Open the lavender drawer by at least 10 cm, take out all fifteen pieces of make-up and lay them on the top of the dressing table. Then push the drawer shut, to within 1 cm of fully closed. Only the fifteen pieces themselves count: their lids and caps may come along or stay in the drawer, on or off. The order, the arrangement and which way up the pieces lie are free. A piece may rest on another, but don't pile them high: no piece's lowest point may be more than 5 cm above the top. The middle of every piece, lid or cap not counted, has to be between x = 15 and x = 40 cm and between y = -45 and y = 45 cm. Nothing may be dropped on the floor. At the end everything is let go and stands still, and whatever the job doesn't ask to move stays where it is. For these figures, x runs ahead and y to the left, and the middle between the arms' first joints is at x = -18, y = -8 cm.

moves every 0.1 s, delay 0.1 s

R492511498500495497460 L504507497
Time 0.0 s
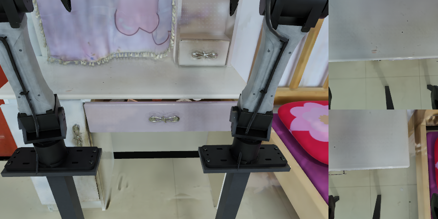C533 R563528431501589545600497503098 L424528424498589546600501501098

R484521495501490494460 L509513494498500500500
R477529494502485491461 L513519491
R475526496506483489481 L515518490498499500500
R477524500508482488490 L514518490
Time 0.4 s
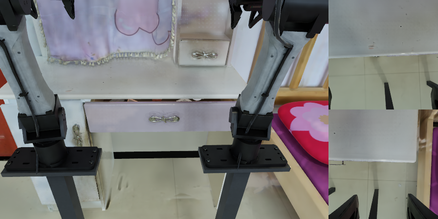C533 R556539426500591541598492516040 L428535422499590543600501500098

R478524503509483488500 L513518490499498500500
R478524504509483488500 L513519491
R477525504509483488500 L513519491499497500500
R476524504509483488500 L514519491499497500500
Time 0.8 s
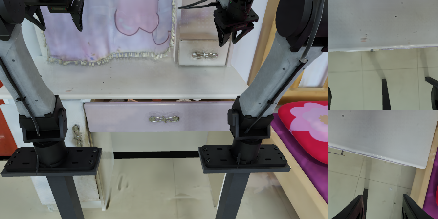C533 R546552423502590543591480537040 L434543418499592539600501500098

R476524505509483488500 L513519491499497500500
R485513507508489492500 L508512494500497500500
R485513507508489492500 L508512494500497501500
R482516506509487492500 L509514494500497501500
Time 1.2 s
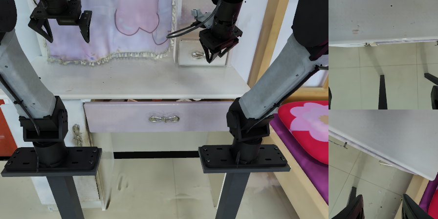C533 R541559422503589546583472548040 L437547416499593538600501501098

R476525501508484490500 L513520491498498500500
R474527501507483490500 L512521489498497500500
R474525503508483490500 L512520490499497500500
R474525504508484491500 L513520490499497500500
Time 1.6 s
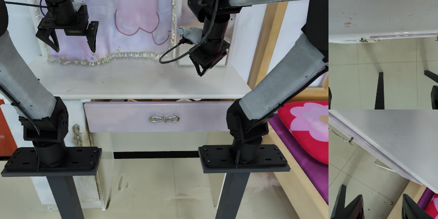C533 R532570419504588548568463563040 L442555413499594534600502500098

R473527504508483491500 L513520491499496500500
R472528504507484491500 L512520491498496500500
R471527504508483491500 L512521491498496500500
R470527504508483491500 L512521490499496501500
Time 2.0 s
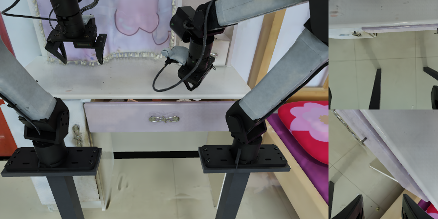C533 R524582416504587550550455574040 L447562410498595531600502500098

R479516506507489494500 L507514493500496501500
R479516507507489495500 L507513493500496500500
R477519506507487494500 L507514494500496500500
R474529505506483491500 L511520490498497500500
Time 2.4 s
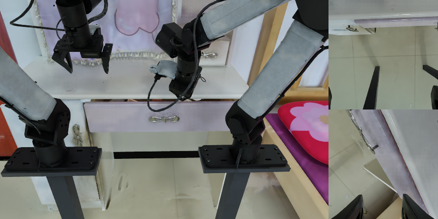C533 R517590416503585553535450579040 L450567407498596529600502501098

R473533507506482490500 L512522489497497501500
R480519510506487495500 L507514493499497501500
R481515514507488497500 L506513494499496501500
R483513516507488497500 L505513495499496501500
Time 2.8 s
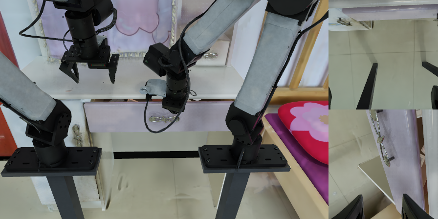C533 R512600416503584554518447583040 L454573405498596527600502502098

R484518515505488495500 L506515493498497501500
R489513511504491496500 L503512494498498501500
R490509511504492498500 L501510495499498501500
R490507511504492498500 L501509496
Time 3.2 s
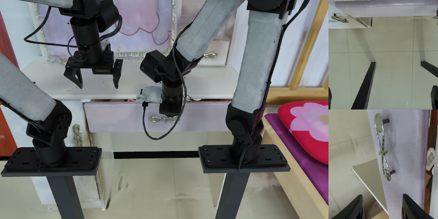C533 R508605418502583555507445583040 L457576404498596526600501502098

R492509510503493497500 L501509495498498502500
R494509508503494497500 L501508495498498502500
R494506508503495498500 L500507496498498502500
R494505509503495499500 L500507495
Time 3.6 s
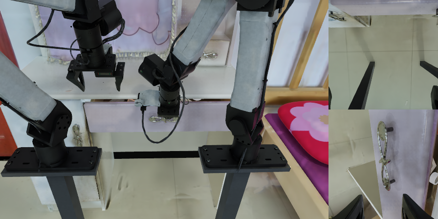C533 R507609420501583556500444583040 L458578403498597526600501503098

R494506508503495498500 L499508494
R495506508502496498500 L499508494
R496504507502497499500 L498506495498499502500
R497501506 L497504496
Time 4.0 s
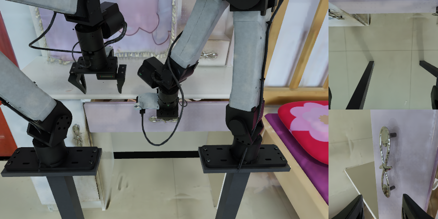C533 R506611421500583556495444583040 L459579402498597525600501503098

R497498506 L496503497
R498499505 L496503497
R499499504 L496503496
R499499503 L497503496
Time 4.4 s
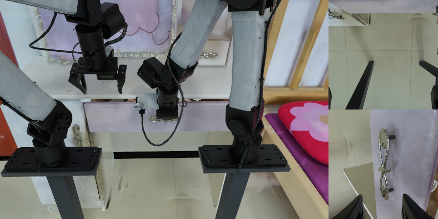C533 R505611421499582557495443582040 L459580402498597525600501503098

R499500503 L497503497
R499500502 L498502497
L498501497
L499500498
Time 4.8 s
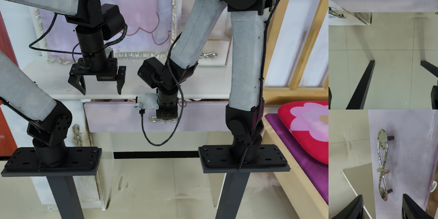C533 R505611422499582558495442582040 L458580402497597525600502504098

hold
hold
hold
hold
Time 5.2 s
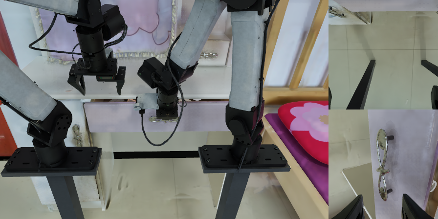C533 R505611422499581558495442581040 L458580402497597524600502504098

hold
R499507507500500500493
R500514512500500500493
R500520515
R497519514
R493514513501498503500
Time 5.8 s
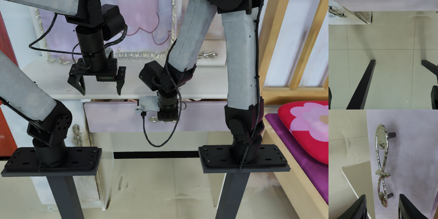C533 R507617426503582557495443582034 L458580402497597524600502504098

R492508510501498503500
R493506507501498503500
R494507505500498503500
R495510503
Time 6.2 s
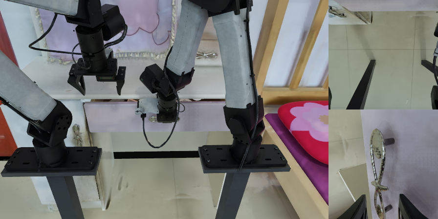C533 R506620429501581559495441581034 L458580402497597524600502504098

R496510503
R496509503
R496508503
R496507502
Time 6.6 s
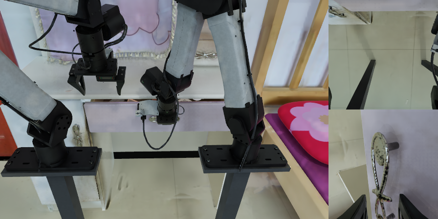C533 R506623430501581558494442581034 L458580402497597524600502504098

R496504501
R495501501
R496500501
R496500501
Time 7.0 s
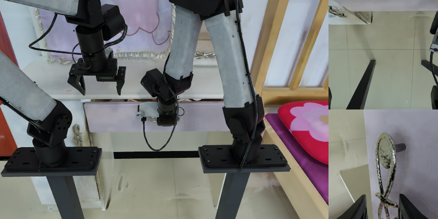C533 R506624430501582558494442581034 L458580402497597524600502504098

R496500501
R496500501
R497500501
R498500501
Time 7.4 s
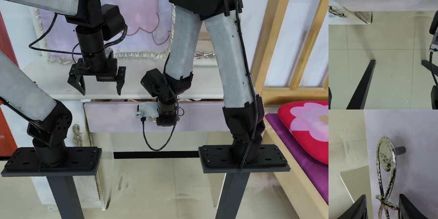C533 R505624430500582557494443582033 L458580402497597524600502504098

hold
hold
hold
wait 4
R500499501501500500467
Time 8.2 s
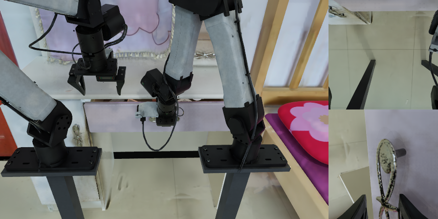C533 R505624430499582557494443582033 L458580402497597524600502504098

R500499501501500500467
R502501498499500499483
R501501498499500499482
R501501498499500499482
R501501490
R502502482
R503502472
R505502462
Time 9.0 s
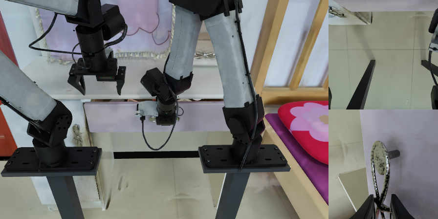C533 R505624430499581559496441580018 L458580402497597524600502504098

R506502450
R506502442497500498490
R506502440497499498490
R506502440497499498490
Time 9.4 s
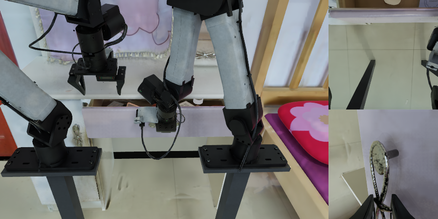C533 R505624418500580560497440580019 L458580402497597524600502504098

R506502441497499498490
R506502442497499498490
R506501443497499498490
R506501444497498499490
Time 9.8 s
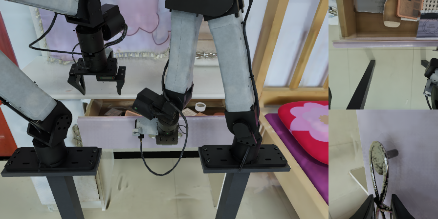C533 R506624403500579561497439579019 L458580402497597524600502504098

R506501444497498499490
R505501445497498499490
R505500445497498499490
R505500446497498499490
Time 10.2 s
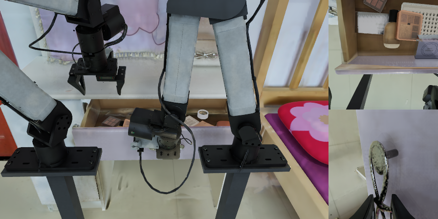C533 R507624389500579561497439579019 L458580402497597524600502504098

R504500461497499499490
R503500465
R503500468
R503500466
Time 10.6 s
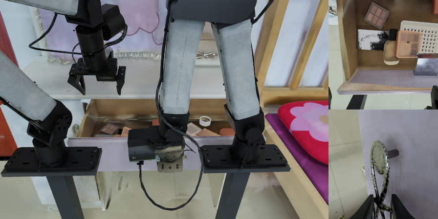C533 R507624378499580561496439579018 L458580402497597524600502504098

R502500473
R502500477
R502500479
R502500479
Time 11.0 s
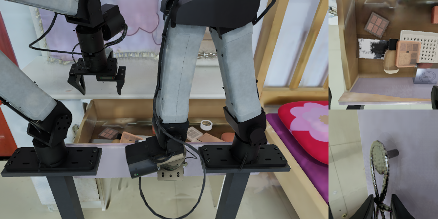C533 R507624373499579561496439579018 L458580402497597524600502504098

R502500480
R501500481
R501500482
R501500482
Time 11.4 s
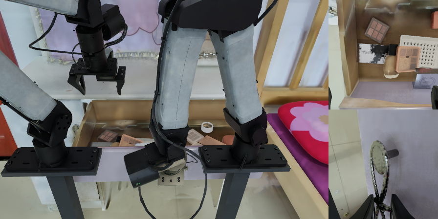C533 R507624369499579561496439579018 L458580402497597524600502504098

R501500482
R501500485
R501500488
R501500490
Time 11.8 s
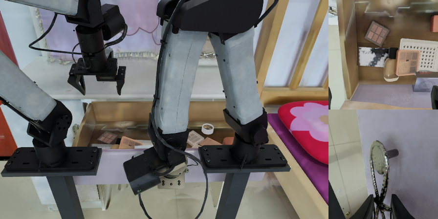C533 R507624367500579561497439579018 L458580402497597524600502504098

R501500490
R501500490
R501500490
R501500490
R501500490
R501500490
R501500490
R501500490
R501500490
R500500490
R501500490498499499522
R501500490498499499522
R501500490498499499518
R509498501501501496500
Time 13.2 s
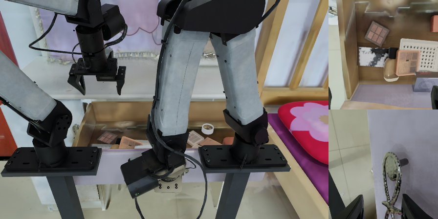C533 R505624364496581559497441581040 L458580402497597524600502504098

R510499502501501496500
R509499502501500496500
R510485498501500496500
R510472493501500496500
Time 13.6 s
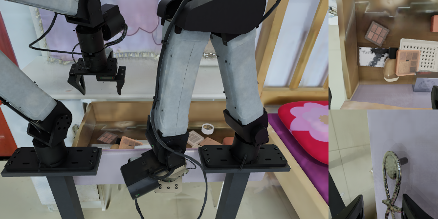C533 R506623364497580559496441580040 L458580402497597524600502504098

R510456498497506500500
R509446506495512504500
R515443520494518506500
R520445528495521504500
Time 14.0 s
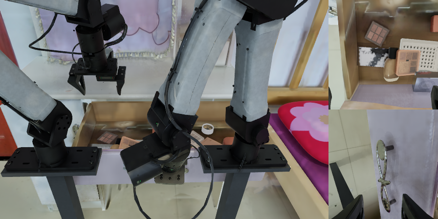C533 R506609362496586551507449586040 L458580402497597524600502504098

R525451533495521503500
R527455534494520503500
R530464536494518503500
R530471536494516502500
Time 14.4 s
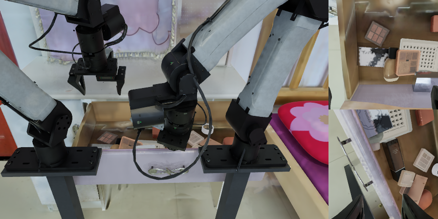C533 R512594372499590543535460585040 L458580402497597524600502504098

R523482526496509500500
R522486525496507500500
R521486527495506502500
R523483534494510505500
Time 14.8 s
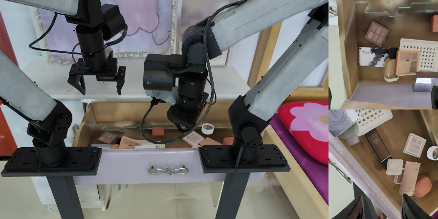C533 R521589382503594535554469578040 L458580402497597524600502504098

R523482535494509505500
R521482534494507505500
R519482533494505506500
R518481533495505507500
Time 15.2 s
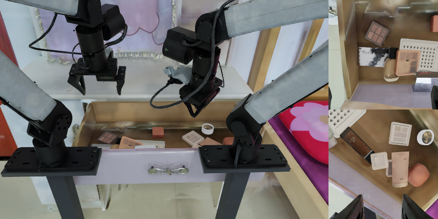C533 R529585392504596526569478569040 L458580402497597524600502504098

R517481533495504508500
R510486523497500505500
R509488521497499505500
R509490519497500504500
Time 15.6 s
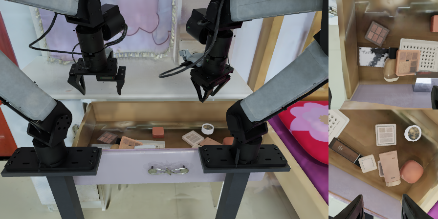C533 R534581400500598519576487564040 L458580402497597524600502504098

R512487523498504505500
R508489518500501504500
R506491514500500503500
R506492512500500502500
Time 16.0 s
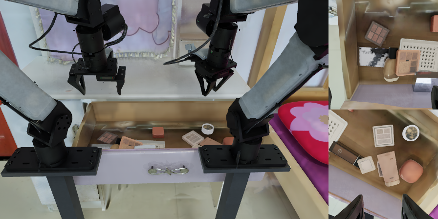C533 R537578405496599515581494559040 L458580402497597524600502504098

R508491514501501502500
R507492514501501502500
R507493512501501501500
R507493512501501501500
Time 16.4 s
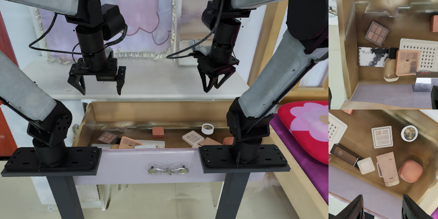C533 R539577408494599513583497556040 L458580402497597524600502504098

R507493511501501501500
R507493511
R505494509
R504495507
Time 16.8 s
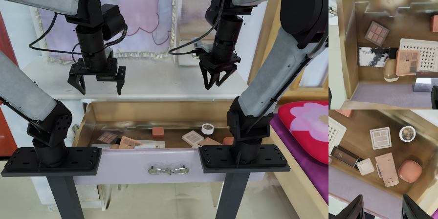C533 R540576409493599512584499554040 L458580402497597524600502504098

R504496505
R504496505
R504496506
R504496506
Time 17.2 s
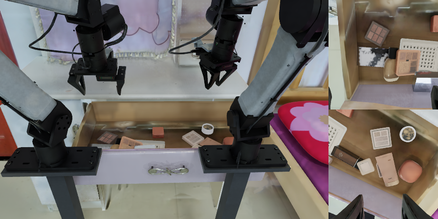C533 R540576410493599512584499554040 L458580402497597524600502504098

R503497505
R502498504
R502499503
R501499503
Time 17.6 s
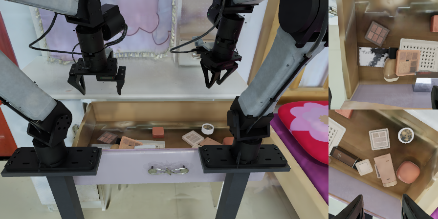C533 R541575410493599513583499555040 L458580402497597524600502504098

R501499502
R501499502
R501499502
hold
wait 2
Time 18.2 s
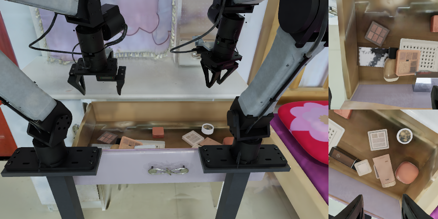C533 R541575411494599513583498555040 L458580402497597524600502504098

hold
hold
R498509497498509501527 L506506497498500499490
R497518493495517501527 L512511493495501498490
R496526489492523501514 L518517489491501498494
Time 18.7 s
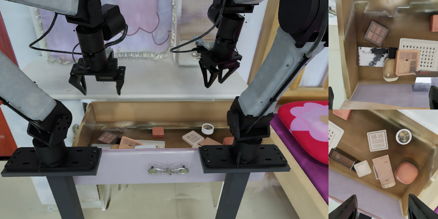C533 R541577411494599514588499548066 L460581401498598522600502502089

R495533485490526501500 L520522487489500497500
R495534485489528501500 L521523487489499497500
R495535486489529500500 L521523487489499496500
R495534487489530500500 L521524486489499496500
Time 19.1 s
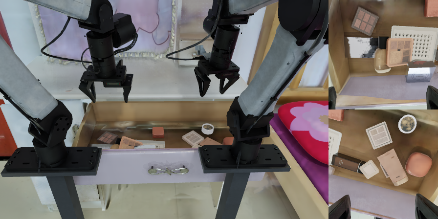C533 R540584408495600507596502528066 L466586398500599513600500499089

R494534486490530500500 L521525486488499496500
R495533485490530501500 L521525485488499496500
R495533485490530501500 L521525485488499496500
R494533485490530501500 L521524484488499496500
